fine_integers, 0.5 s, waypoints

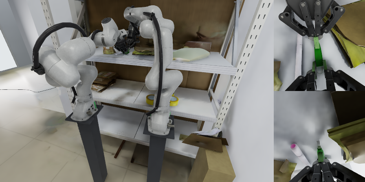R 391 48 445, -51 12 -85, -19 -98 -2, 0. L 330 59 438, 67 -12 -73, -18 -98 0, 20. Camera -785 -302 681, 86 19 -47, 22 -98 0
39137,4808,44491,-29459,2813,8267,0,33039,5910,43777,28519,-2633,11229,2026

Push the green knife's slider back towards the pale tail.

36595,5307,43108,-29583,2655,8599,49,33035,5927,43395,28571,-2612,11123,5
